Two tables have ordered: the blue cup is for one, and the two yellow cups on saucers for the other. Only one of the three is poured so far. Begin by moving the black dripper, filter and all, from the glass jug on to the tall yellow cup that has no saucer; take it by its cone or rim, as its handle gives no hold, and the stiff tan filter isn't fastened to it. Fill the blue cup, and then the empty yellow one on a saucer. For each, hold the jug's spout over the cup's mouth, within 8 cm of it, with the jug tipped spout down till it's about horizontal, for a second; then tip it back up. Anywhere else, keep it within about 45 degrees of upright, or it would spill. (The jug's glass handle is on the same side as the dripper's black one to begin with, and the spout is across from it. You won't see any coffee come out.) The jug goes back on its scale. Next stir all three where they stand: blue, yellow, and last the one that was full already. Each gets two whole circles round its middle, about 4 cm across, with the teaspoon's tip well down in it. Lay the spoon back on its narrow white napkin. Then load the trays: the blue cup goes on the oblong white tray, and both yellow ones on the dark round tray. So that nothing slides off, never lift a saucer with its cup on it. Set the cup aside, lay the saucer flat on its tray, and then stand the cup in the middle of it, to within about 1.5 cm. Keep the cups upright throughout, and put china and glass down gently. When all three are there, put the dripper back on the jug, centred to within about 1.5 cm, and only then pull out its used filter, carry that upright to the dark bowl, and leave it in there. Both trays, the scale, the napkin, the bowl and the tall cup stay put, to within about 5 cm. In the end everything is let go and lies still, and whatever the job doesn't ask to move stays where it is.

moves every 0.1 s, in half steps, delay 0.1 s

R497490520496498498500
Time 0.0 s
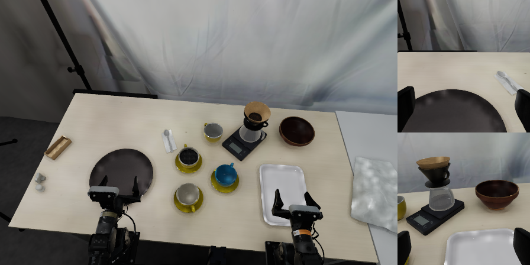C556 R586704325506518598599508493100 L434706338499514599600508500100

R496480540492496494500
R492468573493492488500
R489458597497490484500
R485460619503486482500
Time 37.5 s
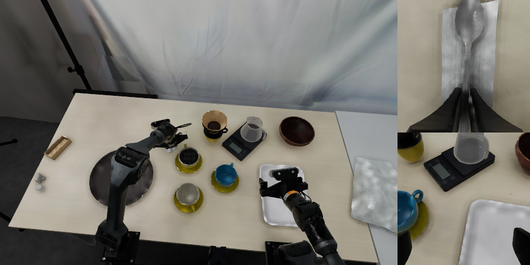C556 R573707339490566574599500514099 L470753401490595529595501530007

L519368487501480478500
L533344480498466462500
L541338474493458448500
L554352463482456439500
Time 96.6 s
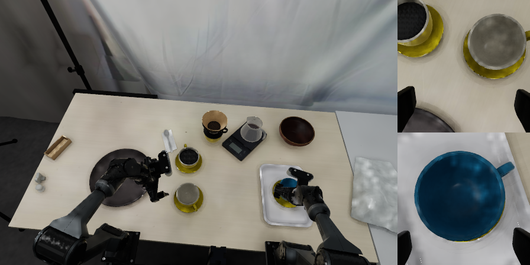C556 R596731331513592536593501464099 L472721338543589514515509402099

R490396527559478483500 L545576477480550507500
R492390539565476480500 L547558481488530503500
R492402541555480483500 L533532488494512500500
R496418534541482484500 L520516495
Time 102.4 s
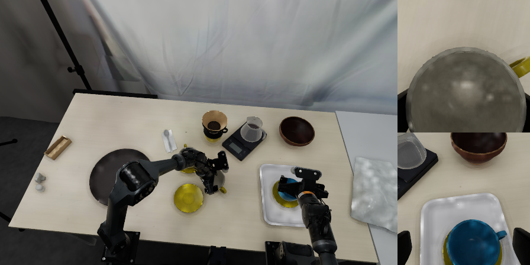C556 R594708338515567573598500480099 L522746351541591504513499401092

hold
L498500502504500498514
L494498500502500498509
L494498498502500500507
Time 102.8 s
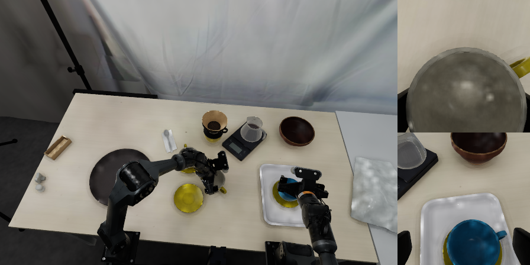C556 R594708338515567573598500480099 L522747351542591505514500401098

L494496498
L486490497
L480484495
L470478496
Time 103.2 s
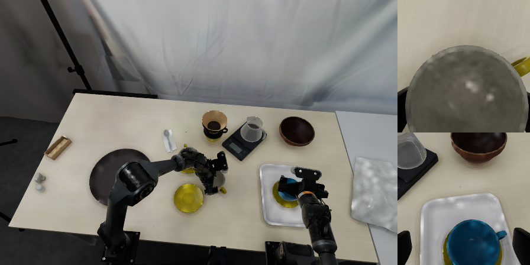C556 R594708338515567573598500480099 L521746351542591505514500401099

L464476494
L450468493
L439464489
L417462479486492503500
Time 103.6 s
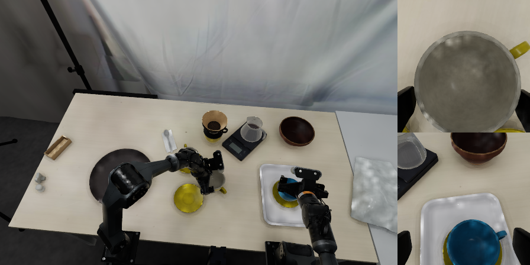C556 R594708338515567573598500480099 L515741351543590508514502401099

L400464468476482505500
L387476454458468508500
L385484446446458509500
L391492446438448508500
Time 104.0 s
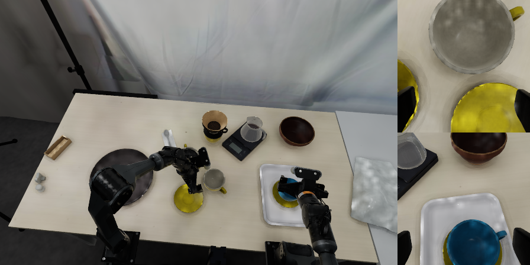C556 R594708338515567573598500480099 L499737347540592500529487405099

L397494446436446508500
L403492455438442506500
L408492463442442503500
L417490487448444501500
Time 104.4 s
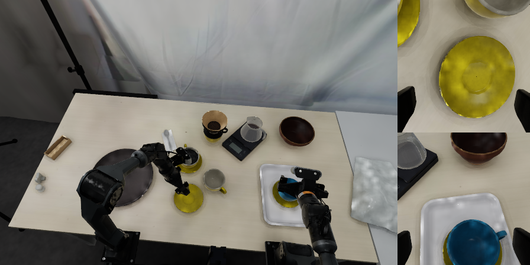C556 R594708338515567573598500480099 L483736342540590484558462428099

L426488506454446499500
L447494517464458498500
L465504520470470498500
L492516506480484497500
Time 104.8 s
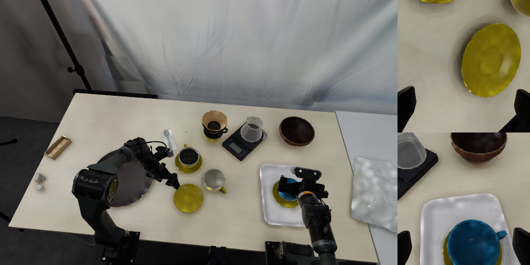C556 R594708338515567573598500480099 L473736346546587480574450455099

L512524491486494497500
L513516487492500498500
L507510488494502500500
L501504488
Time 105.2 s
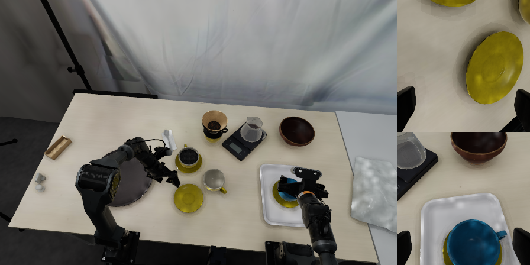C556 R594708338515567573598500480099 L475738346547585478575448459099

L499502488494502500500
L499502488494502500500
L499502488
L499502488
L499500490
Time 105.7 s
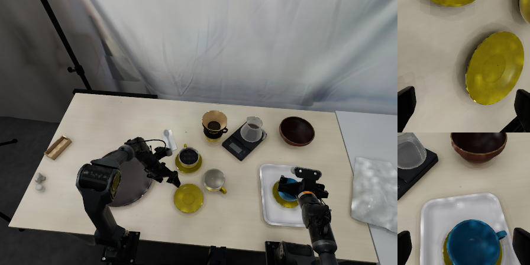C556 R594708338515567573598500480099 L475739346547585478575448460099

L499500490
L500498492
L500498496
hold
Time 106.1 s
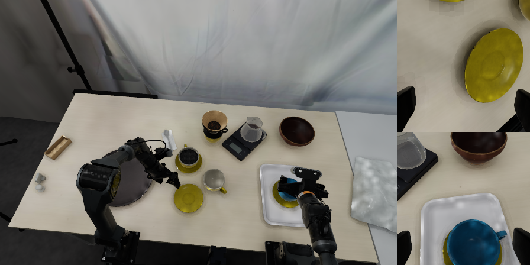C556 R594708338515567573598500480099 L475739345547585476575447460099

hold
hold
hold
L498500500500500500460
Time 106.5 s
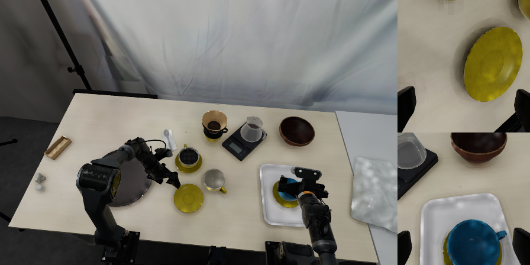C556 R594708338515567573598500480099 L475739345547585476575447460099

L498500500500500500460
L498500500500500500460
L500500502500500500460
L506522496502500500471
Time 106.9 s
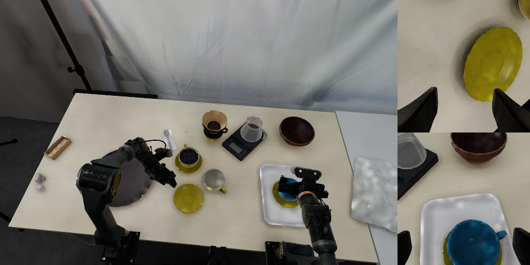C556 R594708338515567573598500480099 L475739345547585476575447460038

L510544491500500500487
L517560489
L522562491
L526550495
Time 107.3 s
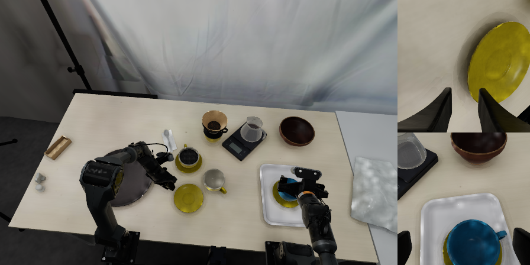C556 R594708338515567573598500480099 L476746342546585473575447461026

L528540494506498498500
L528526496506498498500
L526516497
L522510497
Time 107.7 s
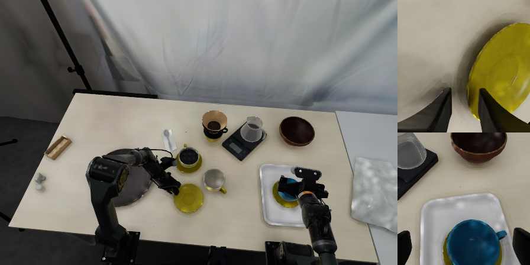C556 R594708338515567573598500480099 L480751340547585474575447460026

L518508497
L514508499
L512508501
L508508502
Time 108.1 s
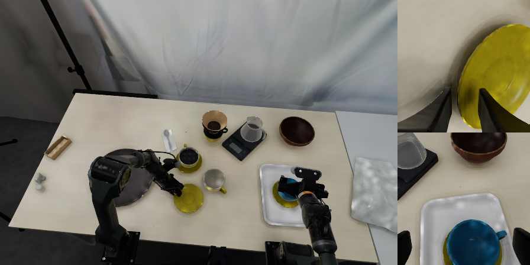C556 R594708338515567573598500480099 L482752339547585474574447460026

L506506504
L504504504
L502504504
L502504504
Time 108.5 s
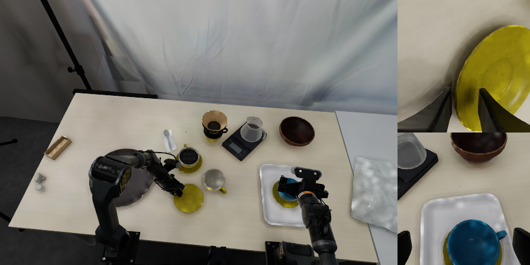C556 R594708338515566573598500480099 L483752339547584475574446460026

L502504504
L500504504
L500504504
L500504504
L500502504502500502475
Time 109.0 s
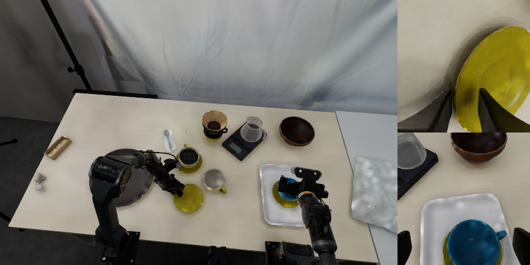C556 R594708338515566573598500480099 L483752339548584475574446460025

L498502502502500502475
L500500500500500500484
L500500500500500500484
L498500500500500500484
hold
L498496500
L500490500
L502474498
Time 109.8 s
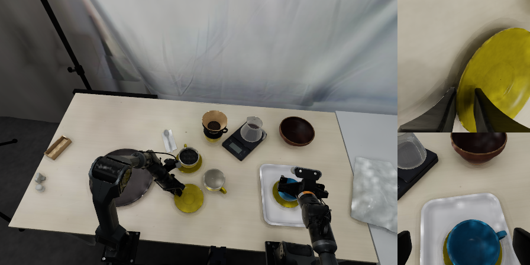C556 R594708338515566573598500480099 L483752339547585476574447460017

L506460496
L512446491
L517440489498502502487
L521436487498502502489
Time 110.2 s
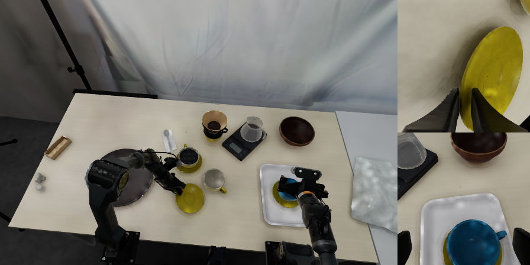C556 R594708338515566573598500480099 L485745338548584476574446460009

L525436487500502502492
L519436487500502502494
L517434487500502502495
L494428496498494502500
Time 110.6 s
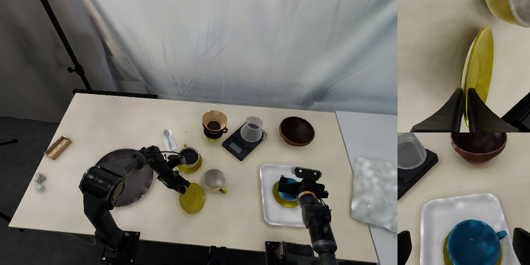C556 R594708338515566573598500480099 L490737336548585476575447460003

L470422506500484502500
L433426518500466498500
L403436528500450498498
L380458533498434498498
